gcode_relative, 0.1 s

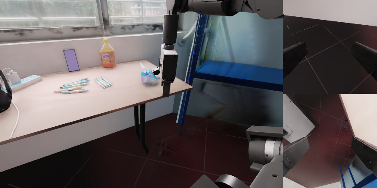R 474 -401 99, -1 0 -100, 77 -63 0, 86. L 566 403 -370, 74 1 -67, 1 -100 0, 86. Base. Head -35 32. Camera 129 -43 370, 70 -48 -52, -57 -82 0

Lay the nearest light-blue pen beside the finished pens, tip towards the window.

M100 (base) 5.0 1.0 0.4
